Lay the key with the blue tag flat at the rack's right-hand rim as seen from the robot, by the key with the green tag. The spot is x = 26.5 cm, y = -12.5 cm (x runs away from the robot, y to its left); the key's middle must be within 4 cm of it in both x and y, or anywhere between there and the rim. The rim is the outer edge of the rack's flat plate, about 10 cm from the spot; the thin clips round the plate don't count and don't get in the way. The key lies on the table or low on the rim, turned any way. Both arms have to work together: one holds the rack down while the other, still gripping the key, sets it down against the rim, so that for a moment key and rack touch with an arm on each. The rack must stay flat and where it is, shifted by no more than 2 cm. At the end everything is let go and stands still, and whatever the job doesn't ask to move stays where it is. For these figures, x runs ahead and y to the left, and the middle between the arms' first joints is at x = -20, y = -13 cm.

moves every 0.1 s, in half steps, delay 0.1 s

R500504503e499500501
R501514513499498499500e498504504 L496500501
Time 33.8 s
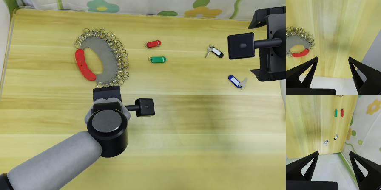C575 R573611305497595531487469594089e641557238 L494660272500600500513500401089e447572213

R504526524499494499500e497506508 L496498501
R509542538499490499500e494510511 L497498503
R513558548497488497500e493512515 L497498503
R516574551496486496500e488516520 L496500501
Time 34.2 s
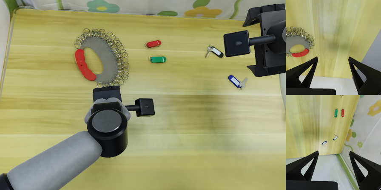C575 R574616310496595530481470594089e640558240 L494660272500600500513500401089e447572213

R517584550497482494500e485518522
R523594547497480494500e485520522
R532606542494478494500e484520524
R540614533492476494500e482522525
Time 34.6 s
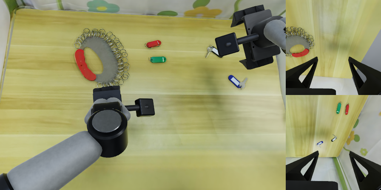C575 R578634320496596526467474591089e637561244 L494660272500600500513500401089e447572213

R548620521490476493500e480522525
R551618510490474493500e480522525
R555614497489474494500e480522522
R561602491489474494500e480520522
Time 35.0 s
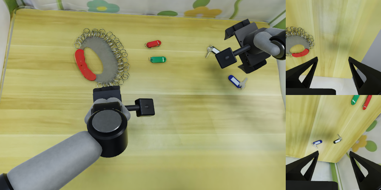C575 R587657324496598519450482585089e634564249 L494660272500600500513500401089e447572213

R568596482486474494500e480520519
R567582475486476494500e481520518
R563568473487478495500e483518517
R559556472489480497500e483516514
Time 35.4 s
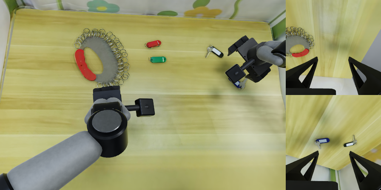C575 R601674320498600509435492576089e630568252 L494660272500600500513500401089e447572213

R554544473489484497500e486514511
R546532476490488498500e490512510
R533522482493490498500e491510508
R521516488496494498500e494508506
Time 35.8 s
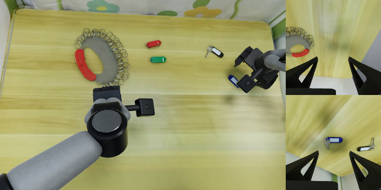C575 R611682315500600502428498569089e627570254 L494660272500600500513500401089e447572213

R509510495e497506503
R502506496
R503506494
R503506494
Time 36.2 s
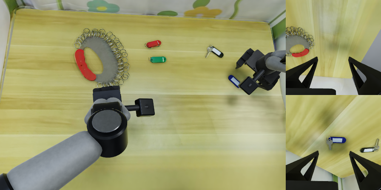C575 R613683315500600501426499568089e627570255 L494660272500600500513500401089e447572213

R502506496
R504506496
R503504497
R504504496
R503502497
hold
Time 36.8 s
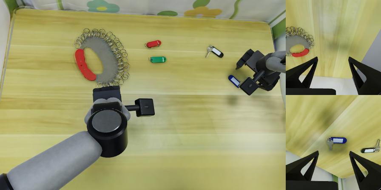C575 R613683314500600501426500568089e627570255 L494660272500600500513500401089e447572213

hold
hold
R513508499499500501460 L498506516504494493490
R526518498499500501460 L495514530507486487490
R520532498499500499460 L488526545510478482478
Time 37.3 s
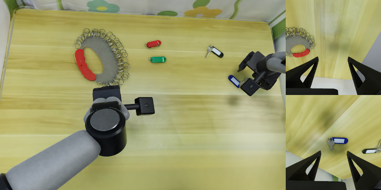C575 R615684314500600500426500567065e626571255 L495660275503600502515502401082e447573212

R503538503500500500478 L486534546510476476484
R490536504500498503494 L486538549513474473475e496520501
R489530503 L486538549513472473484e498520504
R494518503 L486534552512472475475
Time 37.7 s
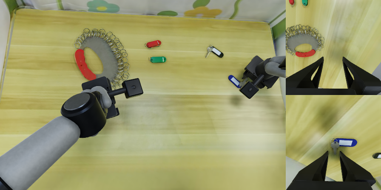C575 R617692313500600499425501567032e626576257 L490667286519597515536507407045e446578212

R496508504 L496534554513476473484
R494508503 L494536555513476473475
R493510504 L496540551512474472484
R493510504 L496540551515474472480
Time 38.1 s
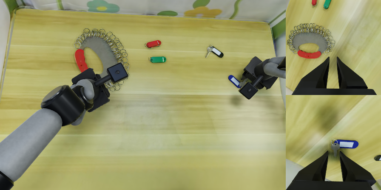C575 R617692313500600498425501566032e625578257 L488672297531591528551508415016e445584213

R494510503 L497540552515474472489
R494510503 L501528527506484483500
R494508503503502500468 L504524524506486486500
R494508503503502500468 L505522531509484483500
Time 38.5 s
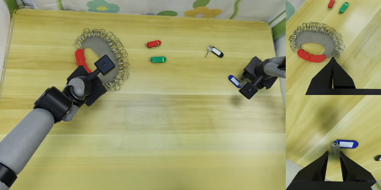C575 R617692313500600498425501566026e625578257 L486679305539583539565506424000e446592214

R500500500500500500500 L500500500500500500505
R500500500500500500512 L500500500500500500505
R497500497500500500513 L504490516506498497505
R497500500500500500510 L498494518506496497505
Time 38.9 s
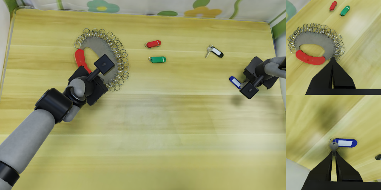C575 R618692313500600499425501567013e625578257 L486679307540581543568506426000e446594214

L506500503500500497505
L506500503500500497505
L504500502500500497505
L507500502500500497505
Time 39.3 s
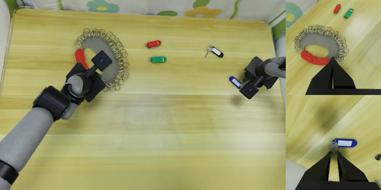C575 R618692313500600499425501567018e625578257 L485679308540580545568507427000e446594215

L506502500500500500505
L503502500500500500505
L500500500500500500505
L499502499500500500505
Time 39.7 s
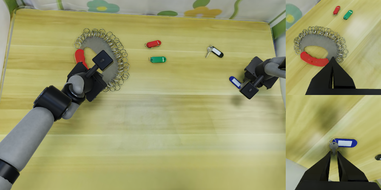C575 R618692313500600499425501567018e625578257 L486678309540580545568506427000e446594215

L499502499500500500505
L499500499500500500505
L499498501500500500505
L500500500500500500505
R500500500500500500493 L499500501500500500505
R500500500500500500493 L500500500500500500505
R499500501501500501485 L500498500500500500505
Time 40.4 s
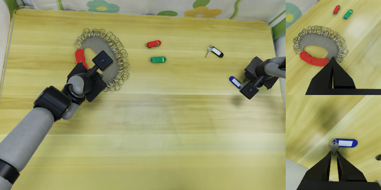C575 R618692313500600498425501567013e625578257 L486679308540580545569506427000e446594215

R497500503501500501489 L501498501500500500505
R497502500501500501494 L501498501500500500505
R500500500500500500494 L501500499500500500505
R499500501500500500494 L501500499500500500505
L500500500500500500505
L500500500500500500505
L500500500500500500505
L500500500500500500505
R482484501 L498510507503496494500
R462466501 L498520516504490490500
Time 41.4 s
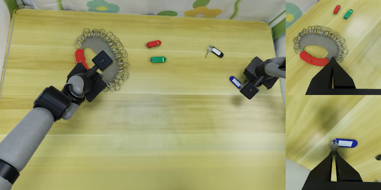C575 R618692313500600498425501567007e625577257 L486679309541579545569506428000e446595215

R438462504501506501494 L495528515503488489500
R439464517504512499494 L501526516504490490500
R440474510501512499494 L501520518507492490500
R432482504501510499494 L501518516506492489500
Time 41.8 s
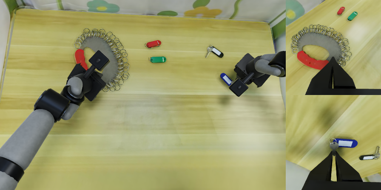C575 R605687313499600499429500570007e624573257 L486683312543575550574503432000e447600215

R429484507501510499494 L500520511504490490500
R429484507500510500494 L500520508503490492500
R430486508500512500494 L501518507503494494500
R429486510501512499494 L500514506
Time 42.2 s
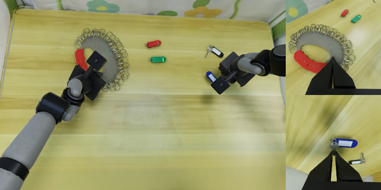C575 R592686313500600498435501576007e621572259 L486687313545571554577500437000e448604215

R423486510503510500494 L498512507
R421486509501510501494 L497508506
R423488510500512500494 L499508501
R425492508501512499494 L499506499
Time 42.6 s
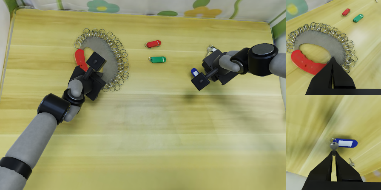C575 R577685314500600499441501581007e615573262 L486689314545570555578499438000e449606215

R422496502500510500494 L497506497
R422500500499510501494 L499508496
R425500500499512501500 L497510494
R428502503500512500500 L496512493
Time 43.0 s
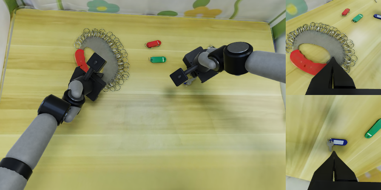C575 R561684315500600499447500585000e608576265 L486689314545570555578499437000e449606215

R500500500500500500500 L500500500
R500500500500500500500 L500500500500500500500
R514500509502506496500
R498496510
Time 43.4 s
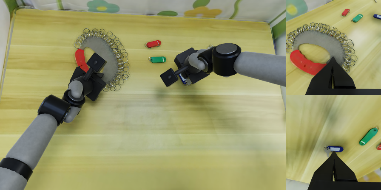C575 R556685314500600499450501586000e605577266 L486689314545570556578499437000e449606215

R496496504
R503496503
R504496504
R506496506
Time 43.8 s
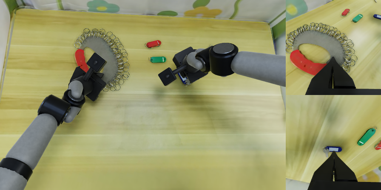C575 R555685315500600500450500586000e605577267 L486689314545570556578499437000e449606215

R528496501501502501532
R548498498500504503532
R545498501500504500525
R537506501501502499506
R524510496
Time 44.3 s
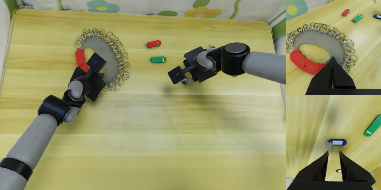C575 R563685315500600500453500588032e609576265 L486689314545570556578499437000e449607215

R524514493500500503500
R526514495
R513518493
R504520493
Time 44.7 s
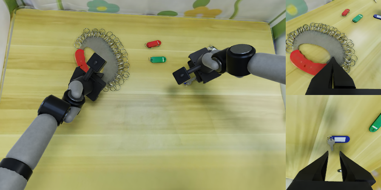C575 R566686315499600500454500589032e610577265 L486689314545569556578499437000e449607215

R503522497
R503520497
R500518497
R499514499
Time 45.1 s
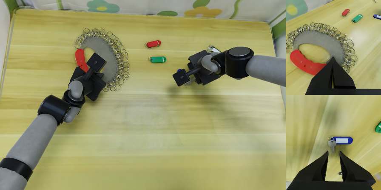C575 R567689315499600500454500589032e610579265 L486689314545569556578499437000e449607215

R500512500
R500510500
R500508500
R499506499
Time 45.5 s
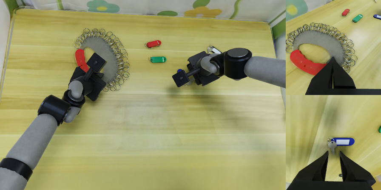C575 R567691314499600499454500589032e610580265 L486689314545569556578499437000e449607215

R499504499
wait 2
R499506499
R499510496
R499510496500500500494
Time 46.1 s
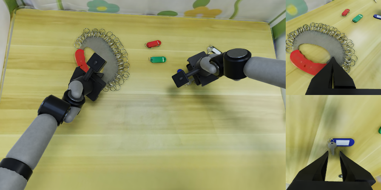C575 R567692314499600500454500589032e610580265 L486689314545569556578499437000e449607215

R500506497500500500494
R503504500501500499493
R504502502
hold
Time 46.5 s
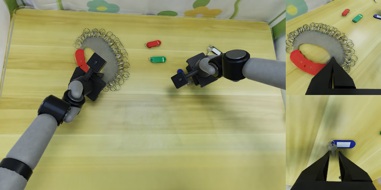C575 R566692314499600499454500589025e610581265 L486689314545569556578499437000e449607215

hold
hold
hold
R501502501500498500477
R501502501500498500477
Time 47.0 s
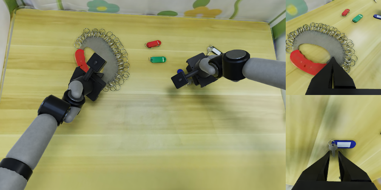C575 R566692313499600498454501589017e610581265 L486689314545569556578499437000e449607215

R500500500500500500500
R500500500500500500504
hold
hold
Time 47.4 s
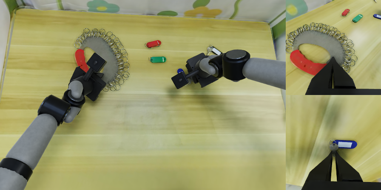C575 R567692313499600499453501588008e610581265 L486689314545569556578499437000e449607215

hold
hold
hold
R501500499500500500490
R500502500500500500490
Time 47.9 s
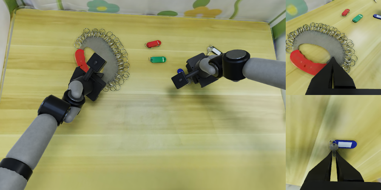C575 R567692313499600499453501588009e610581265 L486689314545569556578499437000e449607215

R500500500500500500493
R500502500500500500494
R500500500500500500494
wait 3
R487486501 L500502500
R476470501500502500494 L499502499
R449466504500506500494 L500504497
R429466513503506500494 L499504496
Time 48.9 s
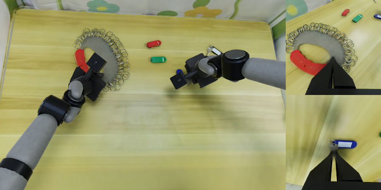C575 R564691313499600498455502589008e609580265 L486689314545569556578499437000e449607215

R436476508501504501494 L499504499
R440486507500504500494
R439488511501508499494
R445490509501508499494
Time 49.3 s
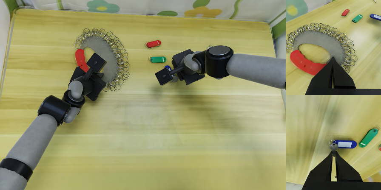C575 R552687314499600499458501591008e602580267 L486689314546569556578500437000e449607215

R435498499499506501494
R435502501499508499494
R449500504500506500494
R436500500499504501494
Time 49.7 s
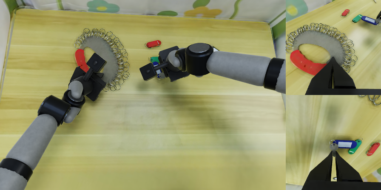C575 R540686315500600499462500593008e594583269 L486689314546569556578500437000e449607215

R435504504500508500494
R448504503501506499494
R438506496500504500494
R443508502500506500494
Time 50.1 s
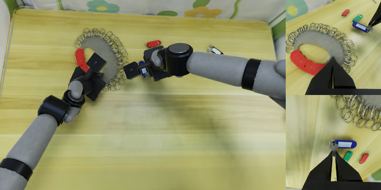C575 R529687316499600499466500594008e585587269 L486689314546569556578500437000e449607215

R448506503500506500494
R465504495
R473504498
R477506502501504499494
